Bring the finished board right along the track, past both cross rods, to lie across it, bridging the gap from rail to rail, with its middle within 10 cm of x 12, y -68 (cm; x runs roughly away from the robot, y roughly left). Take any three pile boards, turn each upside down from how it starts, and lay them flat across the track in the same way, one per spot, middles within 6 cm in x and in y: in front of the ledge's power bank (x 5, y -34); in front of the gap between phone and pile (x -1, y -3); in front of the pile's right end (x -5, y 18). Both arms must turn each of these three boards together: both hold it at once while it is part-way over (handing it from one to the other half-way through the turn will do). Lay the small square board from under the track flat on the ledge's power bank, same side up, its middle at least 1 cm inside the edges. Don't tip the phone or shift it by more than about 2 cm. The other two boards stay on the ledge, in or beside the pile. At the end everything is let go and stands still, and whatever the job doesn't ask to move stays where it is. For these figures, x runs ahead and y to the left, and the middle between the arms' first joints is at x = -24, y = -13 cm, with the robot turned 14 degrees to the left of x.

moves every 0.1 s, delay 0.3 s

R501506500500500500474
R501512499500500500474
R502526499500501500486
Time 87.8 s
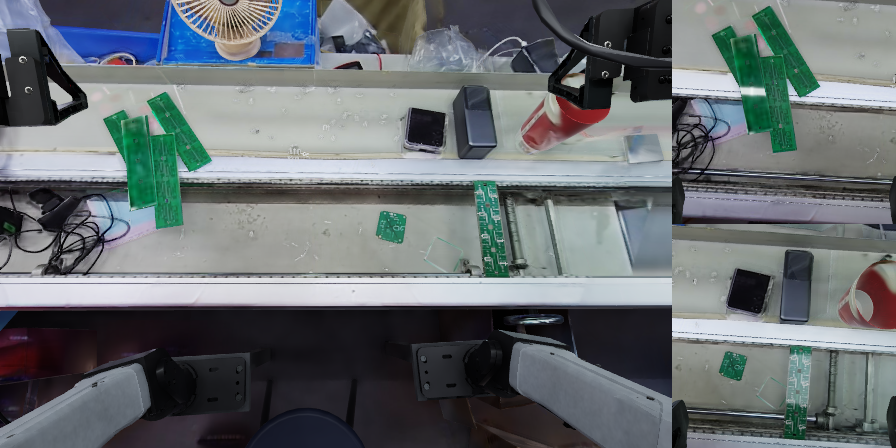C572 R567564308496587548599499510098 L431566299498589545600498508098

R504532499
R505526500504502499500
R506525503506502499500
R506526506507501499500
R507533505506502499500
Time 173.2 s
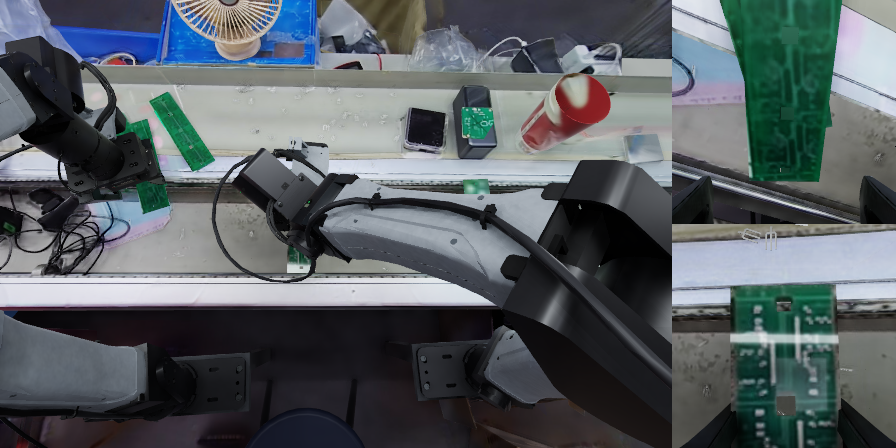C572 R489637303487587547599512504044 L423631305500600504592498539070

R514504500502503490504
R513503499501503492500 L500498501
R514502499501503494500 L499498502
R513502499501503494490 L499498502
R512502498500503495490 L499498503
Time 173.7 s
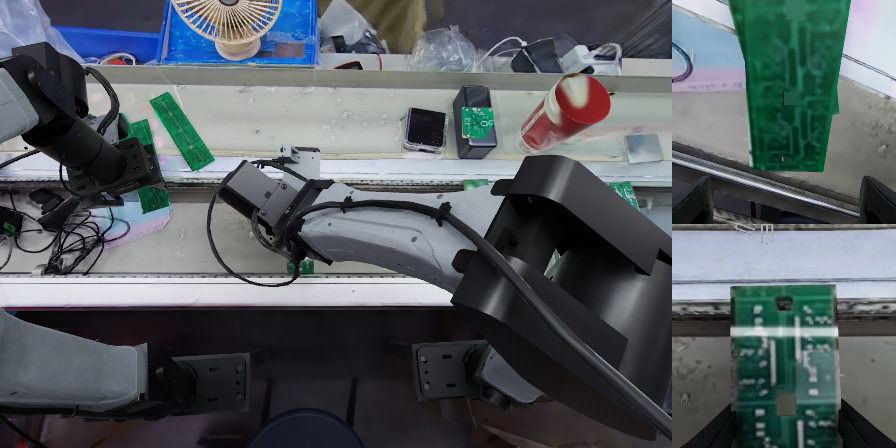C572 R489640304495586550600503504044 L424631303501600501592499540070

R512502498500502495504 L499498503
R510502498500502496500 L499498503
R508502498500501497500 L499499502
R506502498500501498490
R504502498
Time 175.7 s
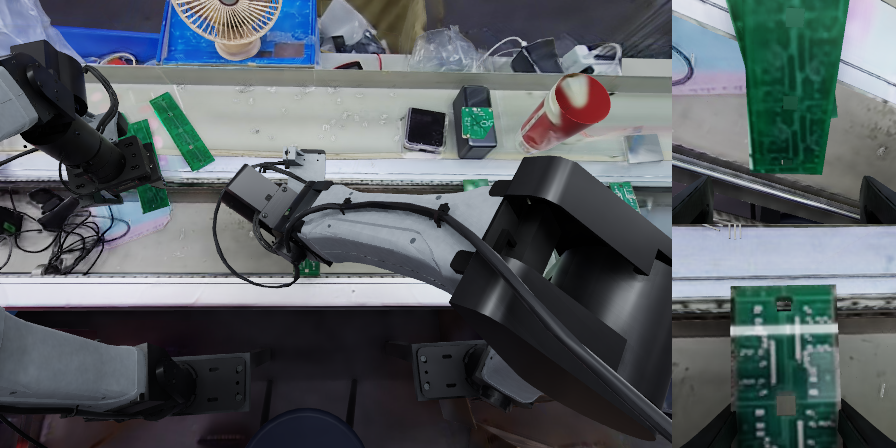C572 R493640303501586551600498501044 L424631304500600502592499540070

R498502501 L502516497
R498503501498501502504 L503515497500502500500
R498503501 L503514497
R498503501498501502490 L503513496
R496504501498500502490 L502513496
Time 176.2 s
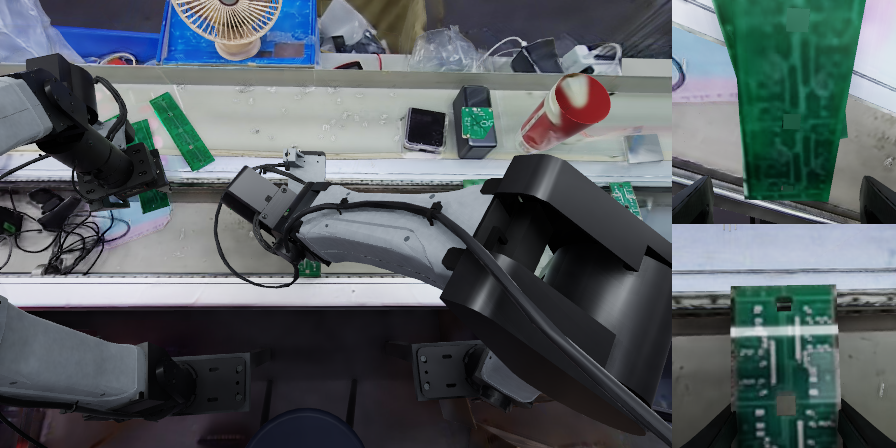C572 R493641303502586551600497501044 L424637304500600502592499540070

R496505501497501502504 L502513495
R495504501498501503500 L503511495
R495501502498501503490 L503508495
R494498503499500504490 L503506495
R494497503499500504504 L503505494
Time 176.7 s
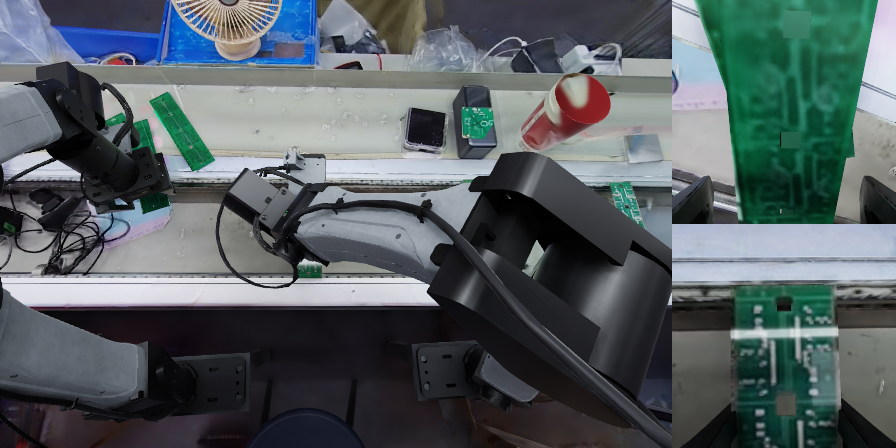C572 R494644302504587549600495501044 L424640304500600503592499539070

R494497503499500503500 L503505494
R495497503499501503490 L502504494
R495497503 L501502497
R496497503500500502504
R497498501
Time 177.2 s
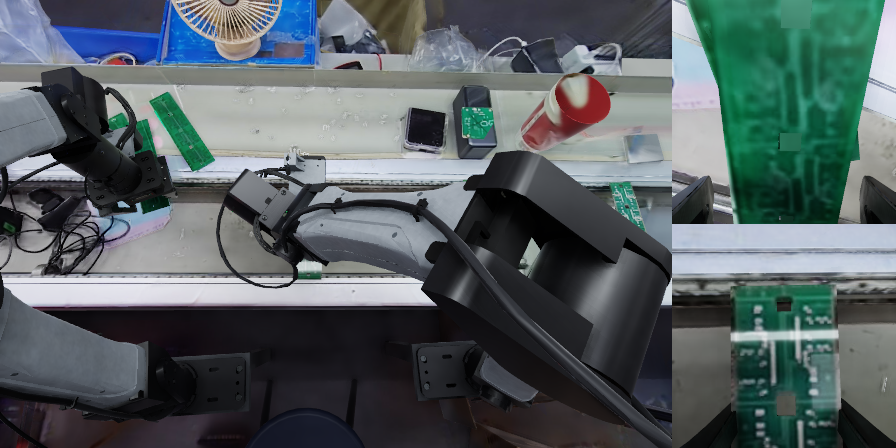C572 R493644302503588548600496501044 L424641304500600502592499539070

R499499501500500501490
hold
R499499501501500501527 L500500500500500500467
R499499501501500500527 L500500500500500500467
R499499500501500500518 L500500500500500500482
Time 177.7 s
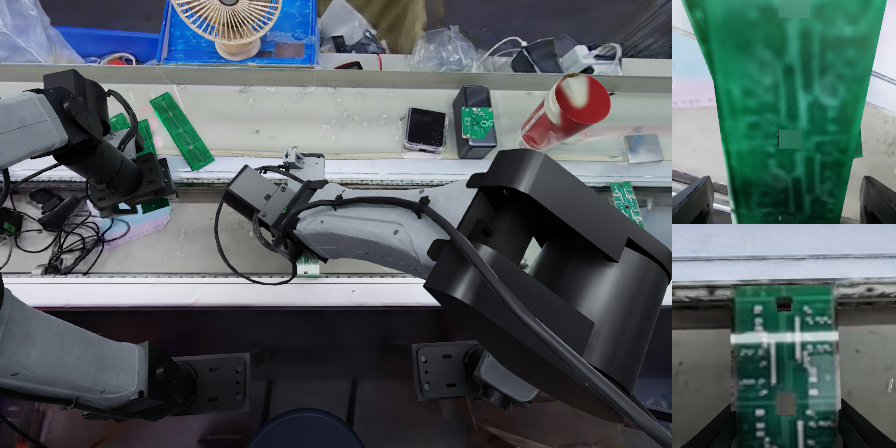C572 R493644303502588547600498501044 L424642303500600502592499538070

L500500500500500500491
L500500500500500500491
L500500500500500500491
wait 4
R501496501 L501497500
R501492501 L501494500
R501481501 L504487500501499497490
R500471501 L507480499502499495490
R499464502499501504506 L512471499502498490490
R497462504498503508506 L516463500504497487490
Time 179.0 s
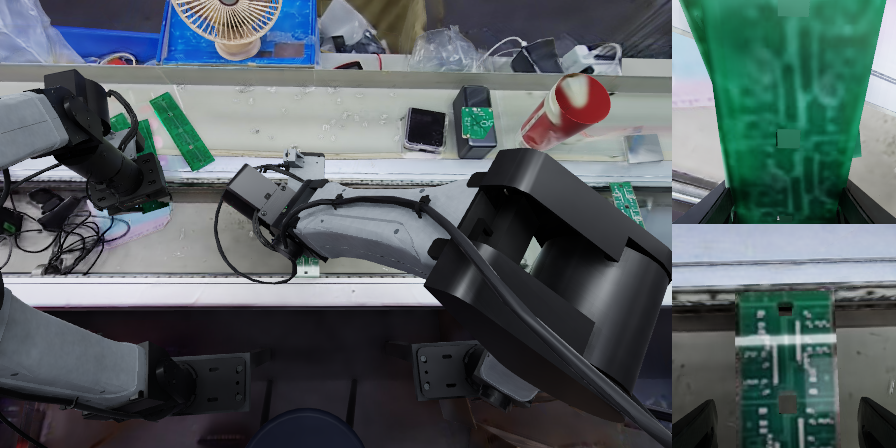C572 R492643303502588548600498500069 L424642303500600502592499538047

R495472504496504513500 L520456504506497484490
R493484506493506517500 L523454504507496481490
R489493506492506521500 L527455502506495479490
R483495507491506525500 L531457500506495477490
R479494508492506528500 L535460499506495476490
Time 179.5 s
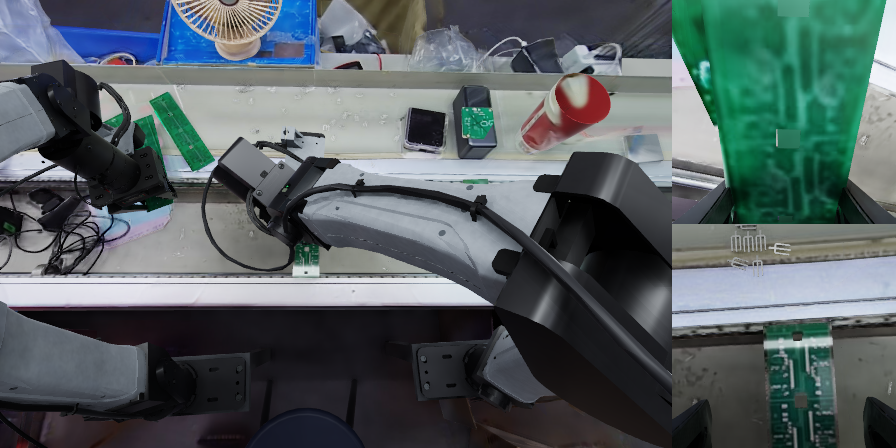C572 R491633306496588548600506497075 L430635302513599503592487538047

R479494508492506529500 L537460499506494475490
R479492508492506530500 L539461501506494475490
R479489508493505531500 L540461501506494475490
R479483509494503532500 L542462500506494474490
R480479510494502532500 L543463498506494474490
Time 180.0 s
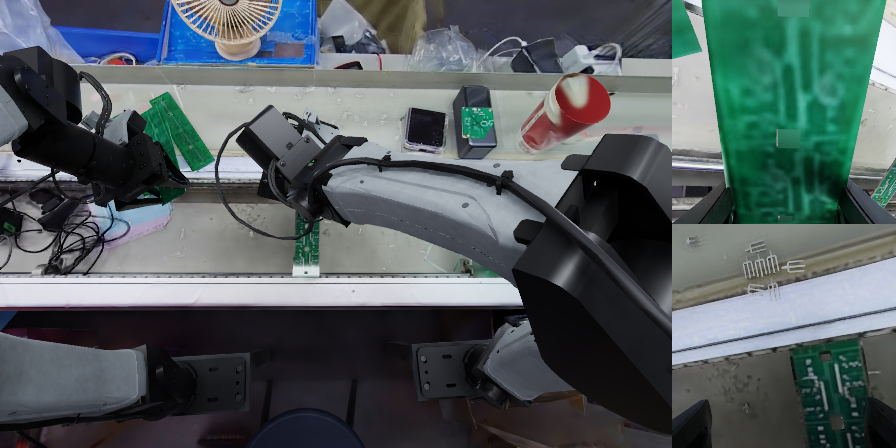C572 R487633311479589541594530484075 L441624302537593509584463540047

R480473512495501533500 L545464496505495474490
R480470512496500533500 L545464497505495473490
R482469510496499533500 L543463500506494473490
R483467509497498533500 L542463501506494473490
R486462508497496533500 L542462502507494473490
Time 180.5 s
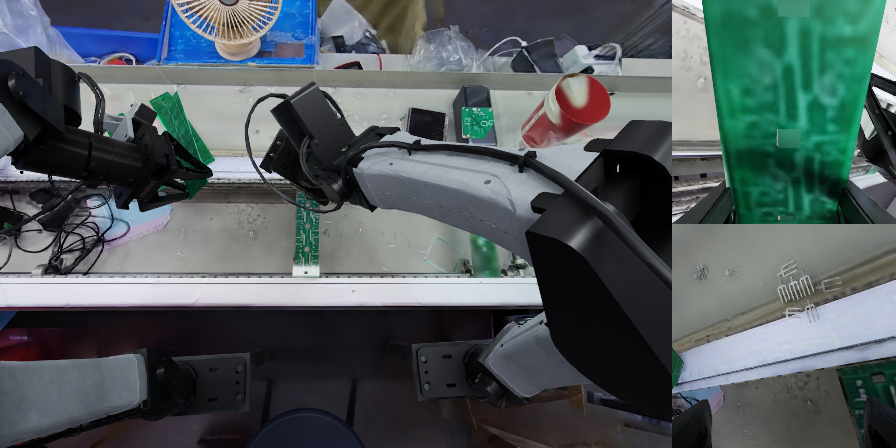C572 R484630317454581537577557471075 L455615301559579516569440541047

R489458507498495533500 L542461503507495473490
R492453506499493534500 L541460504508495473490
R495450504500492534500 L540458505508495473490
R499448500501489533500 L538457506508495473490
R502446497503487533500 L538456506509495473490
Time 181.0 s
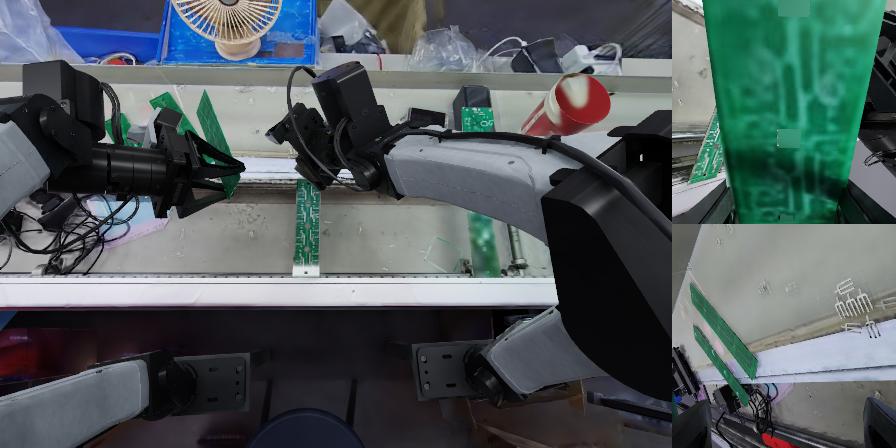C572 R482623323431564535553576463075 L471607299578559523547422542047

R507445491504485531500 L534456508509496474490
R509447487505484528500 L529458509509497477490
R508452485506484523500 L522458511509498480490
R506457484507485519500 L517461509509498483490
R505463483507486516500 L514463507509499486490
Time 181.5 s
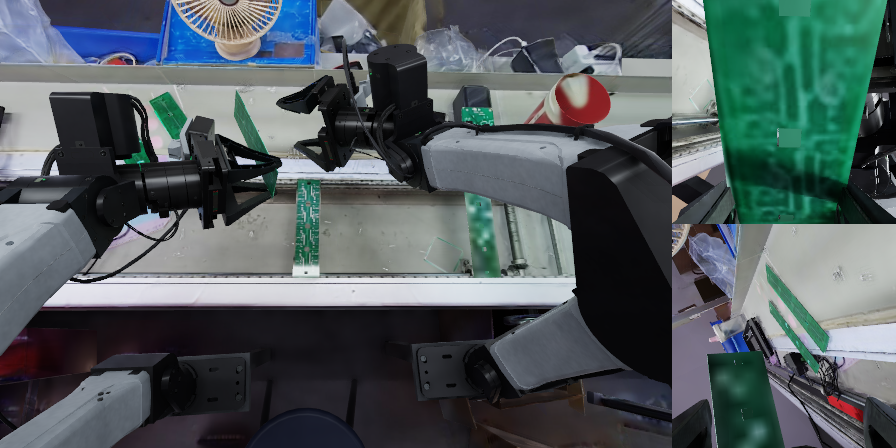C572 R486611327413538530525589461075 L485601298588536530522411541047

R505469482506487513500 L512466504509499489490
R506473484506489511500 L509469504510500491490
R505476485506490510500 L507473503509499493490
R504479485506491508500 L505477503508499494490
R504480486506491507500 L505479502508499494490
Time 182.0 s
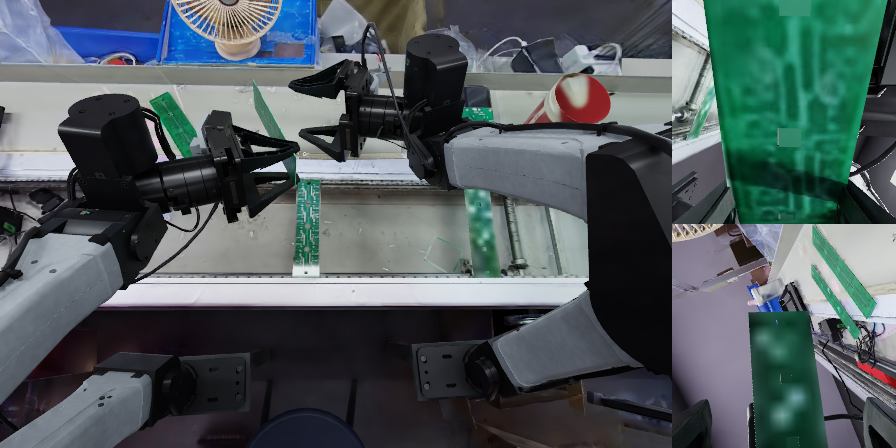C572 R489602326405520522511592463075 L492595300592520533506408539047

R505481487505492507500 L505480502507498494490
R506482487505492507500 L505481503507498495490
R504486487505493505500 L504482503507498496490
R502489488505494504500 L501484504507498497490
R500492488504494502500 L500487503506499498490
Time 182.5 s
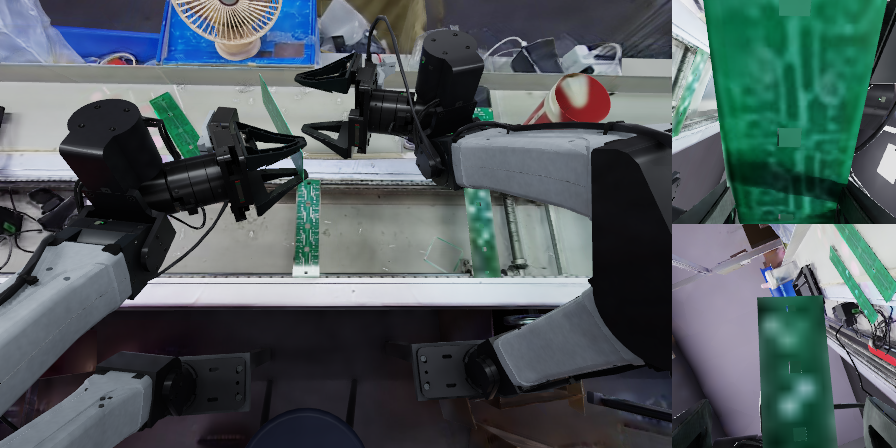C572 R491597325402513518505594465075 L494592300593514534500407537047

R500493489504495502500 L499488503505499498490
R501494490504495502500 L499488503505499498490
R501494490504495502500 L499489503505499498490
R501494492504496501500 L500490502505499499490
R500494494503498501500 L500493502503499499490
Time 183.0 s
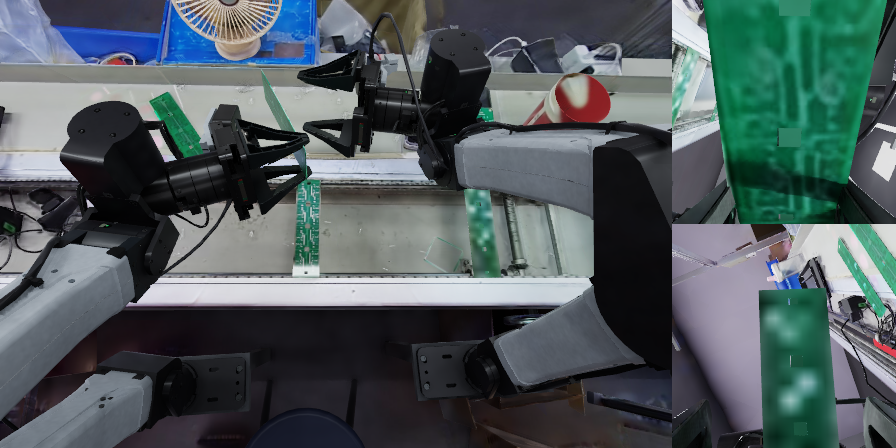C572 R492596324402510516504594466075 L495590300593512535498407536047

R500495497 L500496501
R500497499 L500497500
L500498500
hold
hold
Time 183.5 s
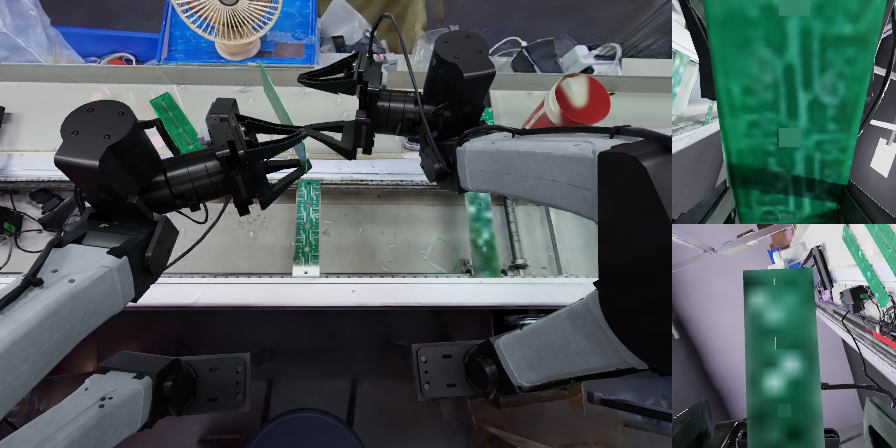C572 R492594322401508513503595469075 L495588301593509536497405532047

R498501501
R495501501
R489501503501499500500
R484501505
R478501507501498501500
R476502509
R478504511500500501500
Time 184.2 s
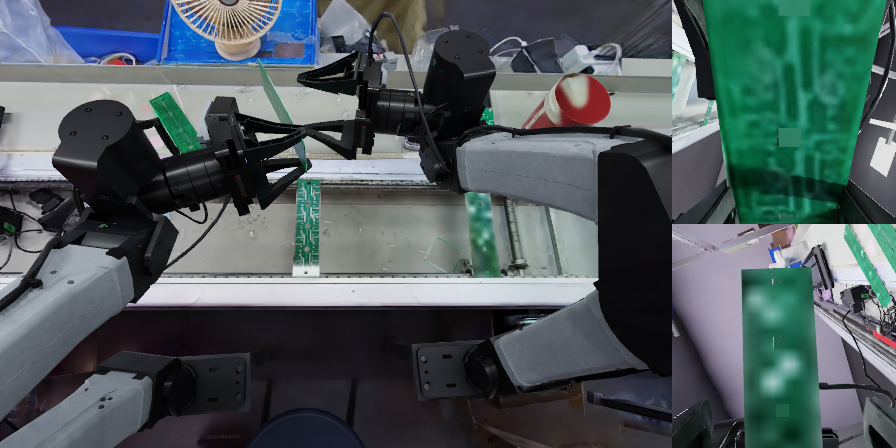C572 R491593321401507512503595470075 L495587301593509536497405532047

R485504509
R487504509
R488504510499501500500
R486504510
R485505509
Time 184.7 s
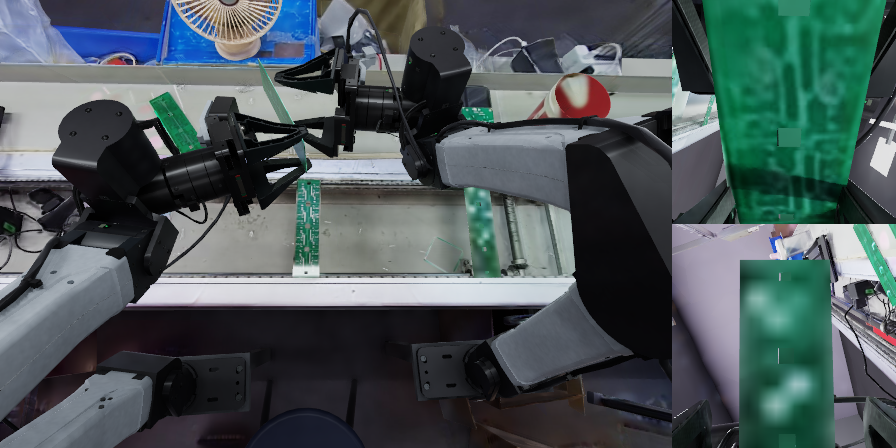C572 R485593321401506509503596473075 L495587301593509536497405532047

R488505508
R489506508497500500500
R489506508
R490506508
R492506506
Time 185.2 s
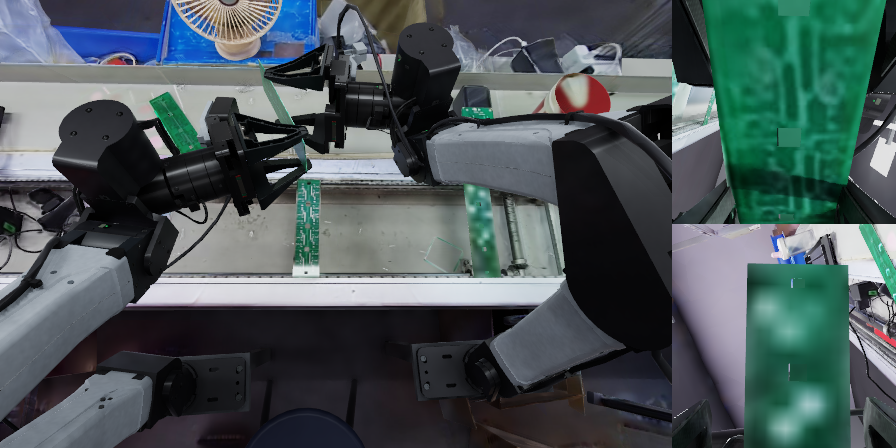C572 R482592322400505508503597474075 L495588301593509536497405532047

R493506506
R494506506
R494506506
R494506506
R495505505
R498503503
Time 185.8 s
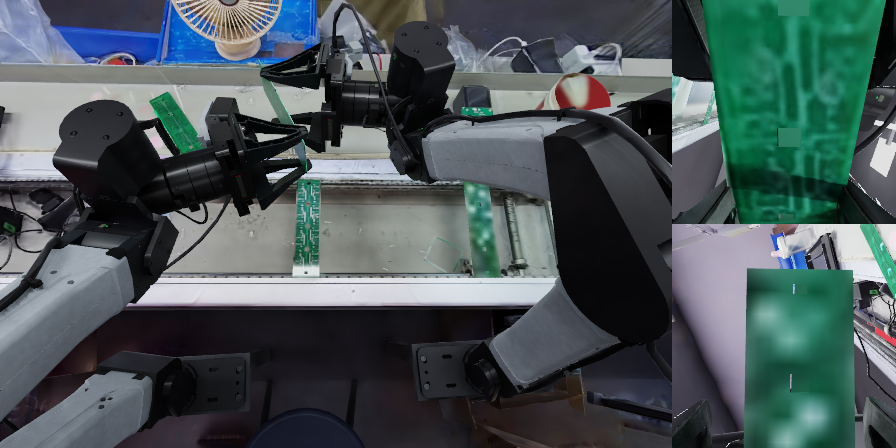C572 R481593323400505507503596474075 L495588301593509536497405532047

R499500502
hold
hold
hold
R500501499500500500461
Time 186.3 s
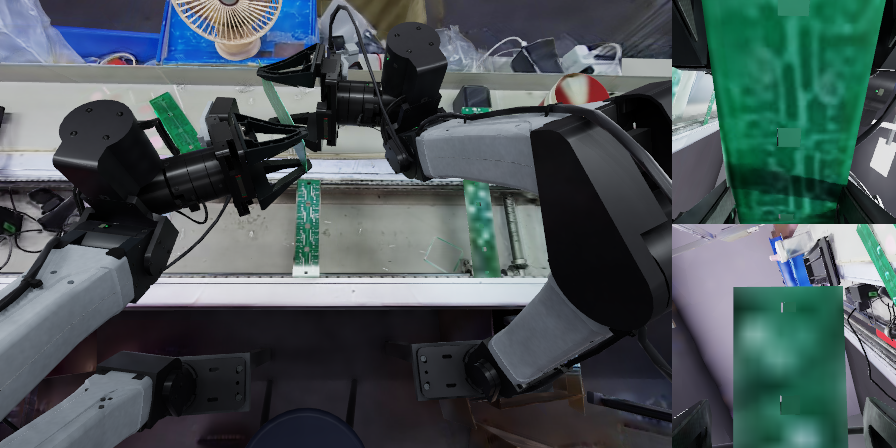C572 R479594324401506508503596471075 L495588301593509536497405532047

R500501499500500500461
R500501500501500500480
R500500499501500500491
R500500500501500500491
R500500500501500500491
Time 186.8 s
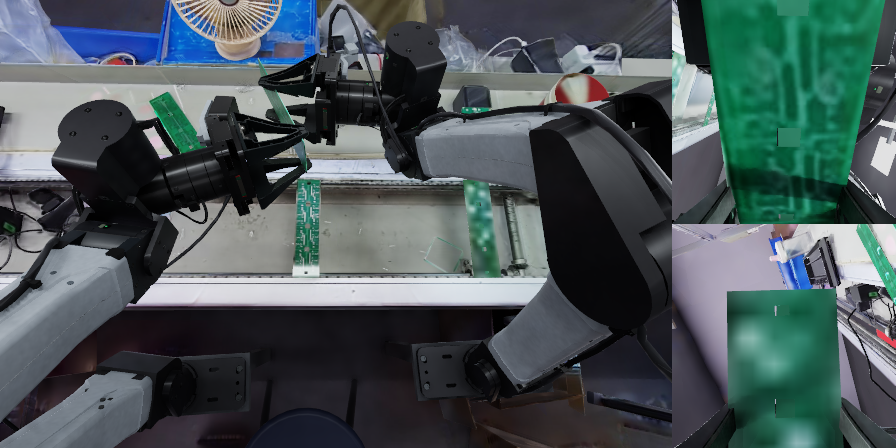C572 R479594324401506508503596471047 L495587301593509536497405531047

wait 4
L500501500499500500519
L500501500499500500519
L500501500500500500514
hold
hold
hold
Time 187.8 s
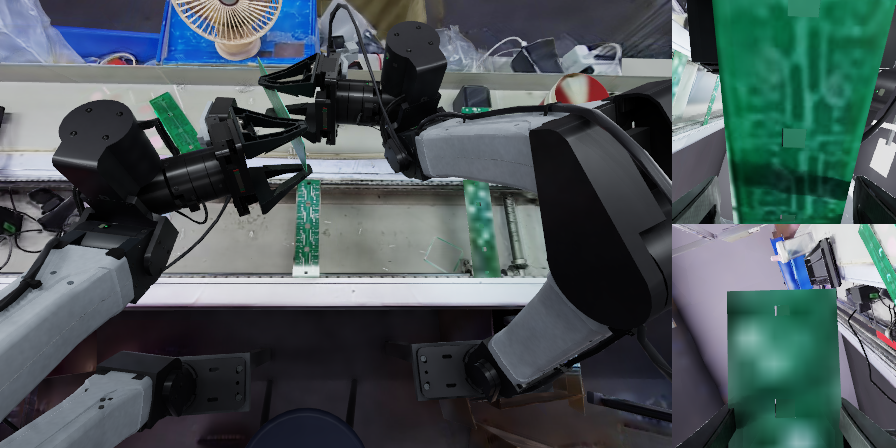C572 R479594324401505509503596472047 L495588301593509536497405532064

L496499499
L492499497
L481497494501499501500
L470496490501498501500
R499503498500500498490 L461495488501496501500
R498504498500500497490 L459497486500496500500
R497505497500500496490 L463501486498496500500
R495506496502501493490 L463501489497496500500
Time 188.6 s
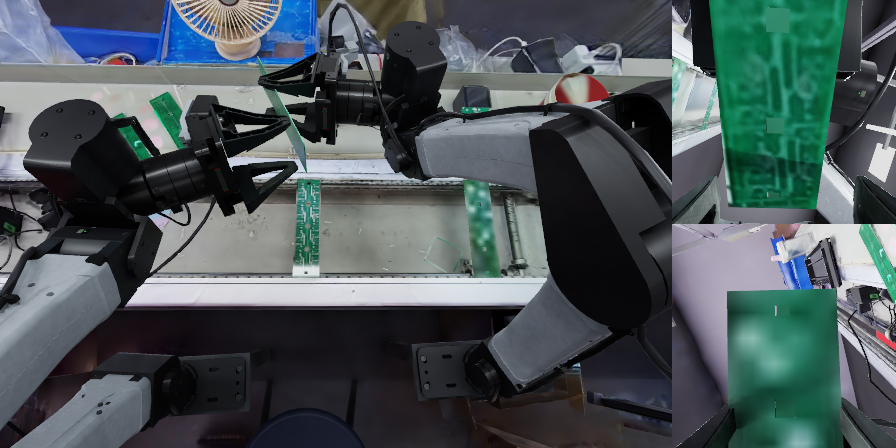C572 R479594324401505509503596473047 L489585300591509541495405530064

R493506495504501490490 L463500492497495500500
R492504494505501489490 L461497495498494499500
R490501493508501487490 L461490500500493499500
R490499492509502486490 L462487502501494500500
R489501492510502485490 L462487505502494500500
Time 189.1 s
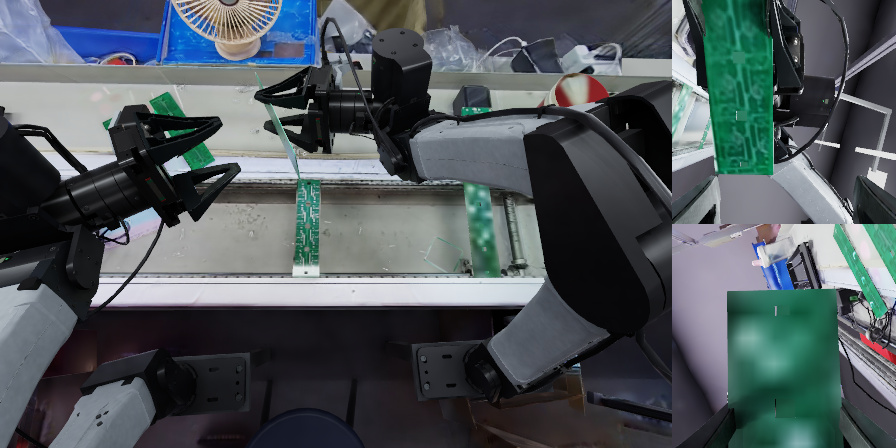C572 R477600323401514508511595471047 L471584299584510553491405531064

R490504492509502484490 L461489507501493499500
R491506493509503483490 L461493506500493498500
R492507494509503482490 L460491507500492498500
R492505494509503482490 L460488508502492499500
R492504494510503483490 L460488508502492499500
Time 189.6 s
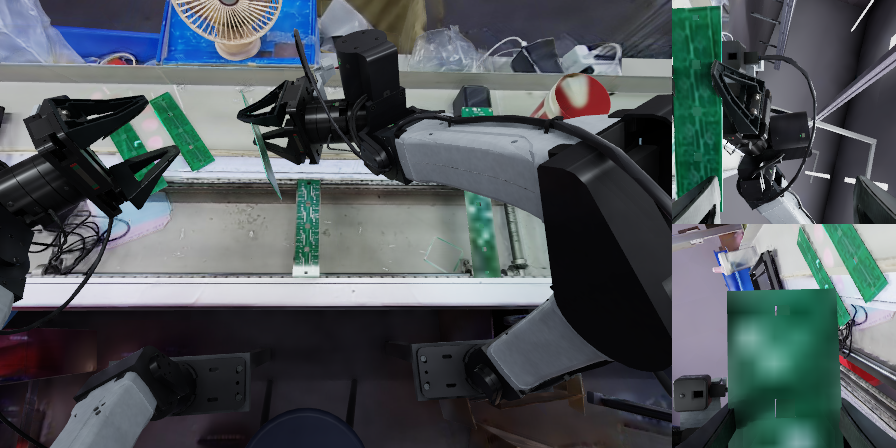C572 R471605319406531510528593478047 L454580302575510565488405530064

R492503495510503483490 L460488508502492499500
R493503494510503483490 L459487510502492499500
R493502496509503483490 L458487510502491499500
R493503496509503483490 L458487510502491499500
R492507495509504481490 L456486511502490499500
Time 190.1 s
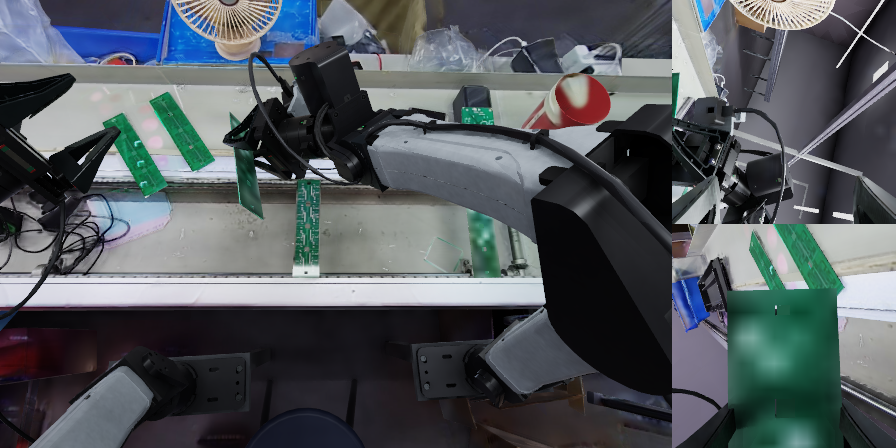C572 R466612314415551514549586486047 L436577307564511576483406528064

R490512494509504479490 L454484513502490500500
R494513496507504482490 L464487511502492500500
R495519496507504480490 L471489509502493501500
R496523496507505477490 L477492506501494500500
R492524494508505474490 L482493504501496500500
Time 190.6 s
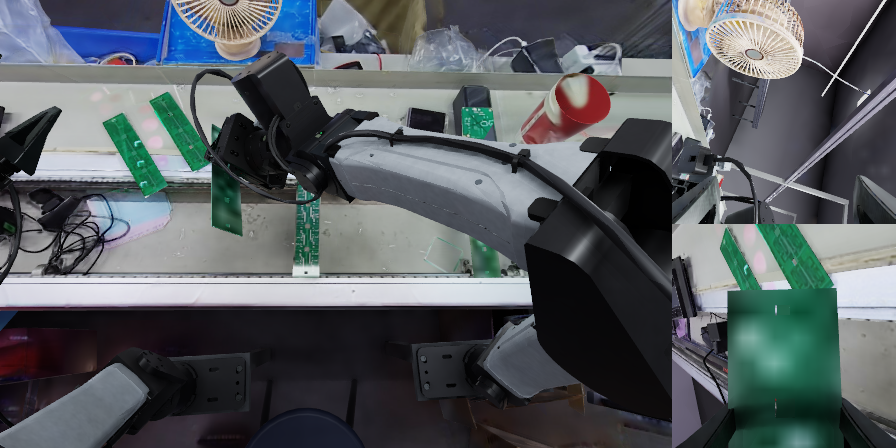C572 R459614310427565521565575495047 L420574311554510584478406525064

R489523491509505473490 L486494503
R493525492510505472490 L491495502
R497526494510506471490 L493496501
R503527497510507470490 L493497501
R507525499510507470490 L493497501
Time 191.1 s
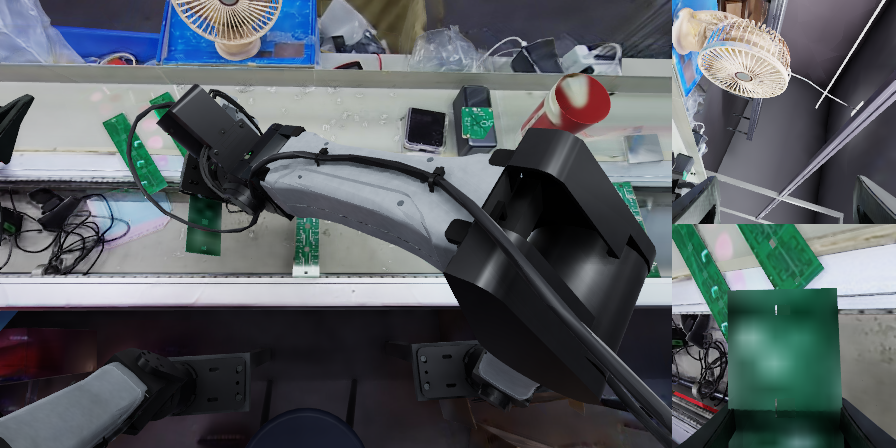C572 R452622305446579529583556501047 L415573313550509586477406523064

R513517502507506477490 L494497500
R517516504507506479490 L496498500
R519514505506506480490
R515514506507506481490
R513511502505505485490
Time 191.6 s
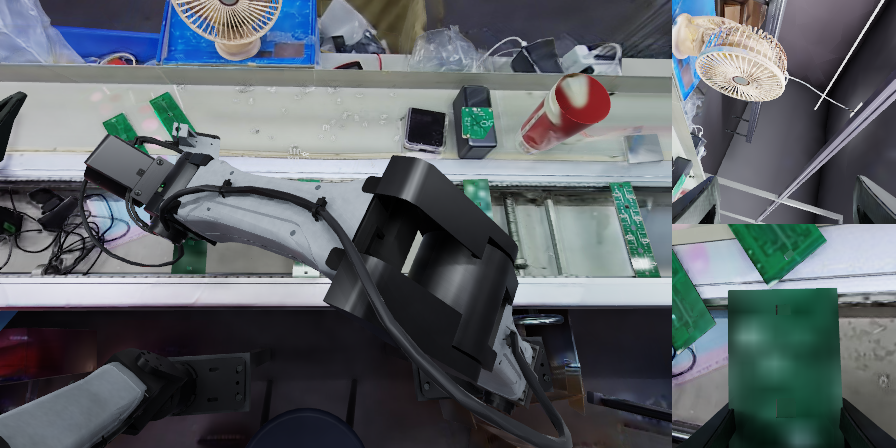C572 R447632301471587539595530505047 L413572313548509587477405523064

R514509501504504486490
R514507503504505487490
R512506505505505487490
R512508503505504487490
R514508501504504487490
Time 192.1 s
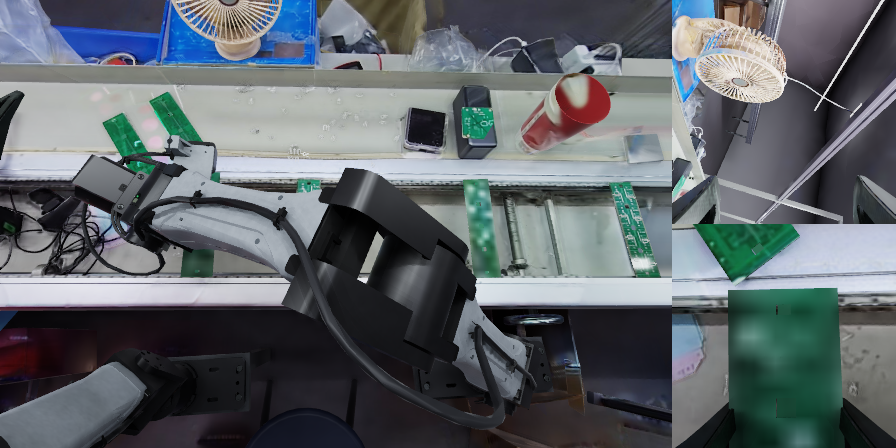C572 R448636302486588545599513505047 L413572313548509587477405522064

R514507501504504488490
R513503502503504491490
R512501502503504493490
R511499502502503495490
R510499503502503496490
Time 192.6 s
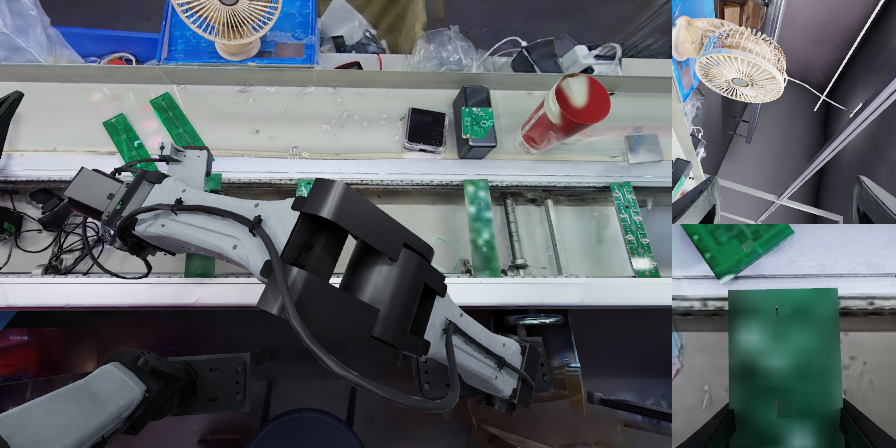C572 R448640302496587549600503504047 L413572313548509587477405522064

R509499502501503496490
R509499502501503496490
R507499502501503497490
R506500501501502498490
R504501501
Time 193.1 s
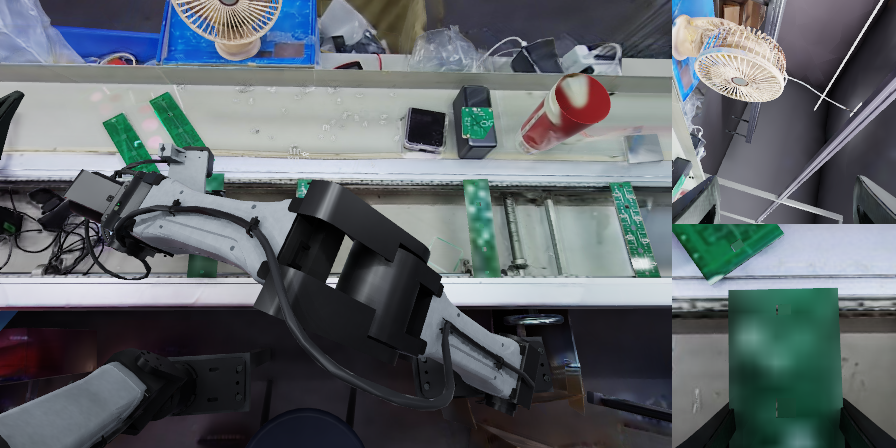C572 R450640303499587550600500503047 L413572313548509587477405522064

R502501501
hold
hold
hold
R499504500
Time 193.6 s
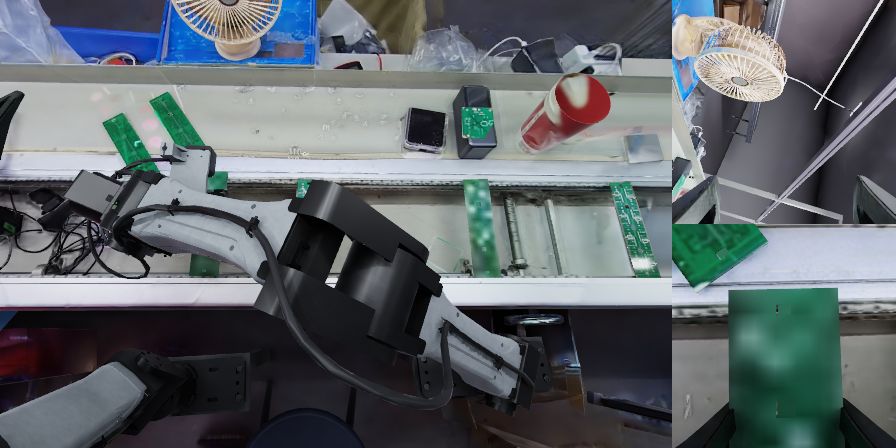C572 R451639303501586551600498501047 L413572313549509587477405522064

R498507500
R498508500
R496508500499500501490
R494507500
R493505501
R493502501
R494501500
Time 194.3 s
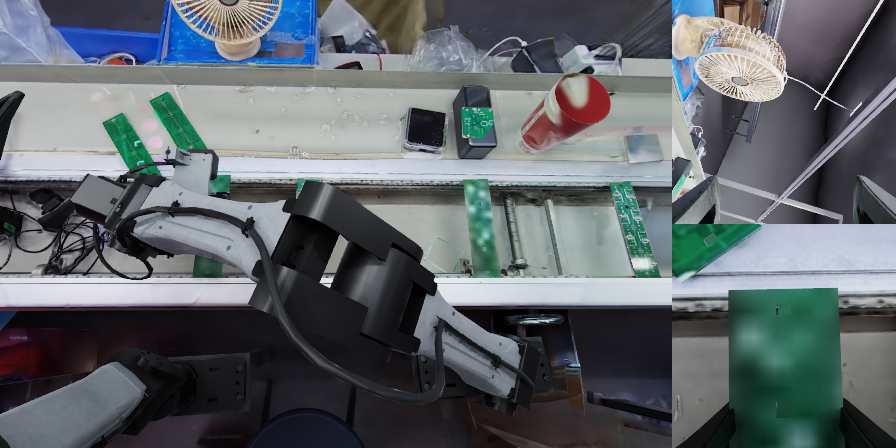C572 R452642303503586550600496501047 L413572313549509587477405522064

R495500500
R495499500
R495499500
R495499500
R495499500
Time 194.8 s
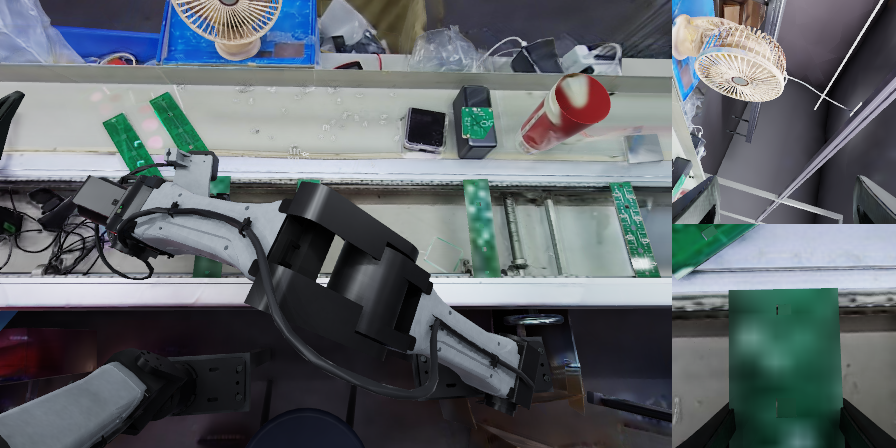C572 R451643303503586550600496500047 L413572313549509587477405522064

R495499500
R496499500
R496499500
R498499500
hold
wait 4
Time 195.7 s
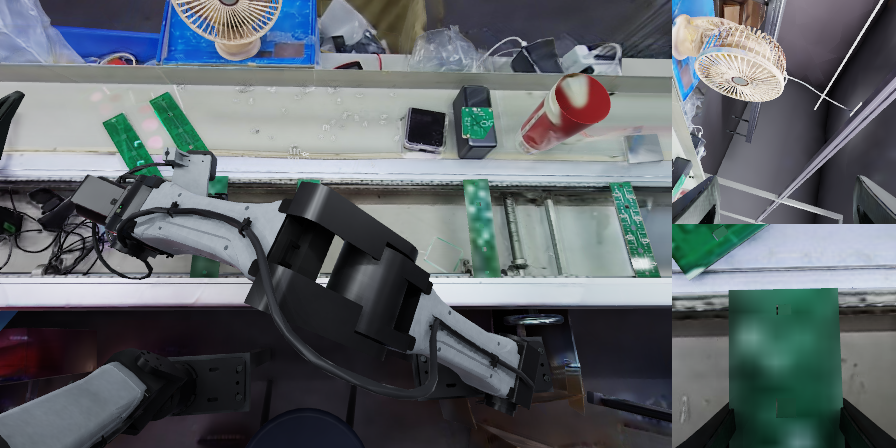C572 R450643303501587550600498501047 L413572313549509587477405522064

R501500500500500499525
R501500500500500499525
R501500500500500499517
hold
R502501499
R502501499
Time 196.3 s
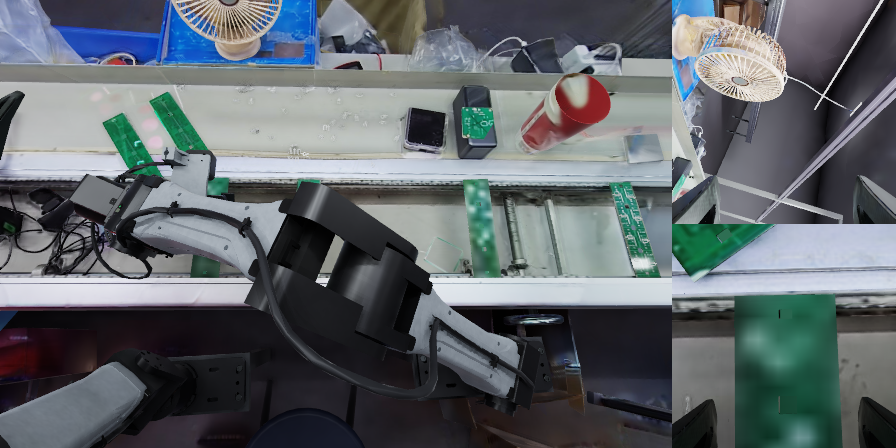C572 R450643303501587550600499501070 L413572313549509587477405522064

R502501499
R502502499
R502502499
R501501499
hold
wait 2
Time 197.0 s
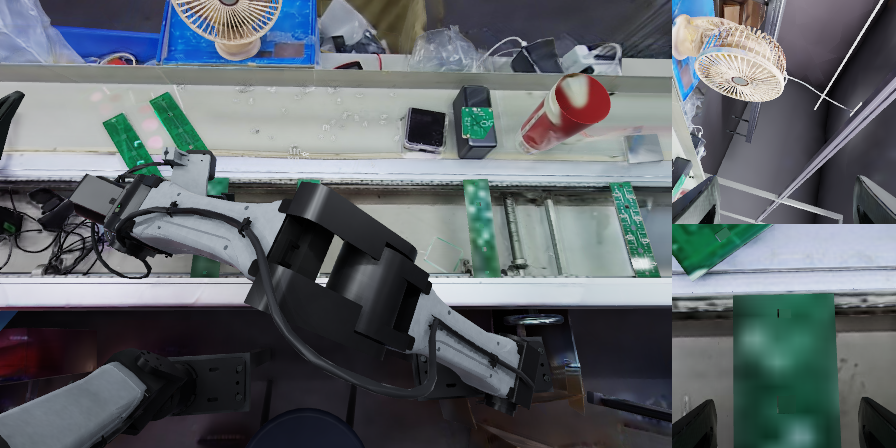C572 R450643303502587550600498501070 L413572313549509587477405522064

hold
R500496500
R500493500
R501483500
R501473500
R506460496
R511449493
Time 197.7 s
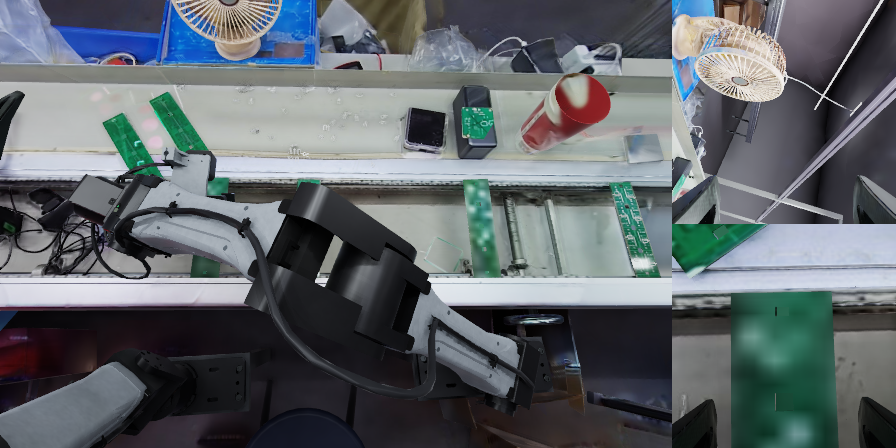C572 R450643303502587550600497501070 L413572313549509587477405522064

R517442489
R520437488501500503500
R519448489501501503500
R518463491
R513480494
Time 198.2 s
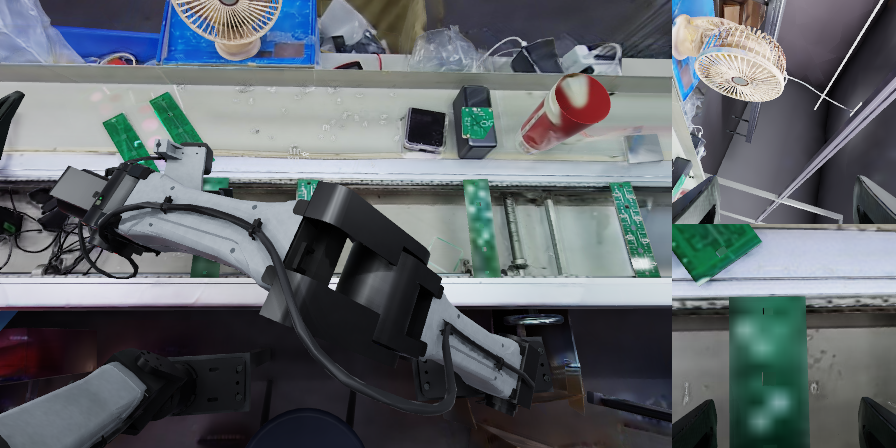C572 R452633301503587549600496501070 L413572313549509587477405522064

R511489495
R508489497
R506489498
R505488498
R504487498
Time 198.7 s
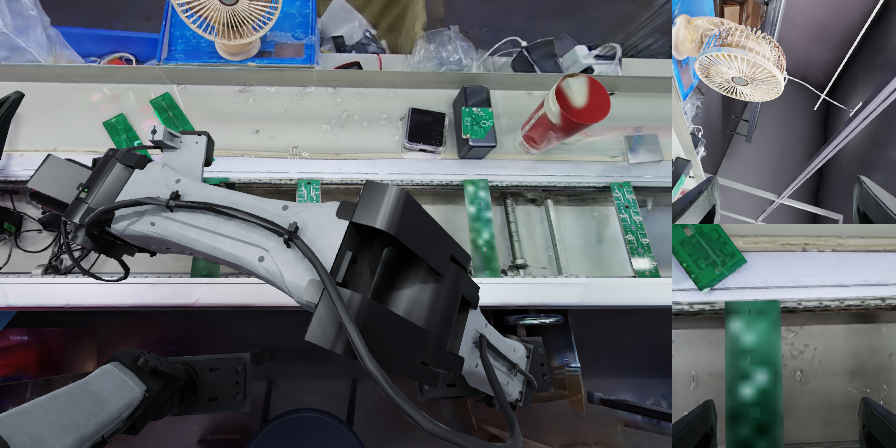C572 R456624299503587549600497500070 L413572313549509587477405522064

R503488499
R501489500
R501494500
hold
R501503500
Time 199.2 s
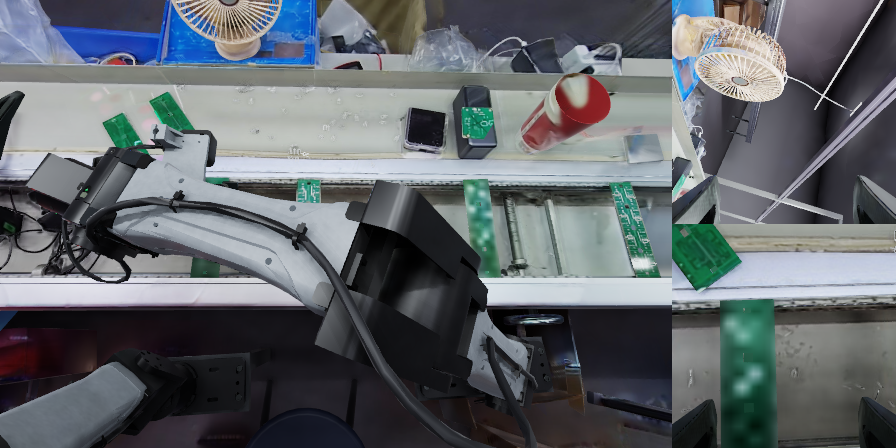C572 R457621298502587549600497500070 L413572313549509587477405522064

R500503500
R500502501
R499502501
R499502501
hold
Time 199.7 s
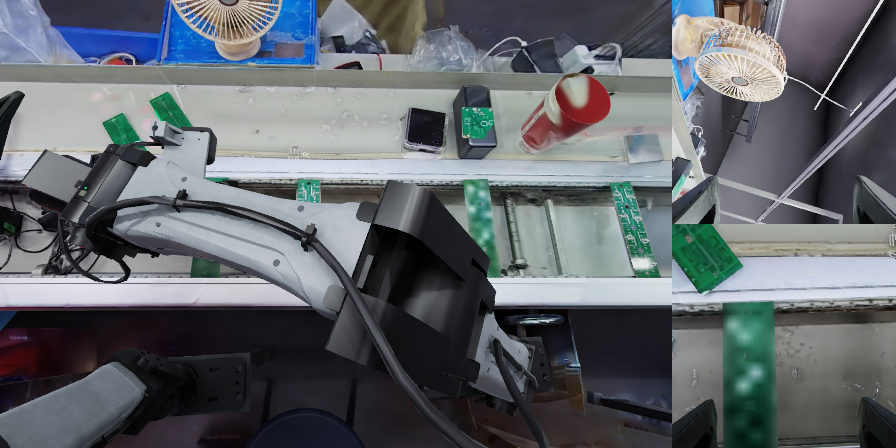C572 R457620298502587550600498500070 L413572313549509587477405522064

hold
hold
hold
hold
hold
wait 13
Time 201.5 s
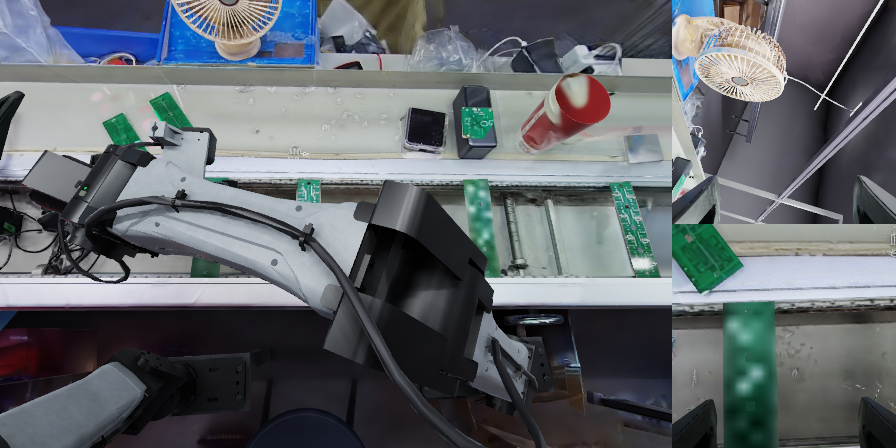C572 R457621298502587550600498500070 L413572313549509587477405522064

done
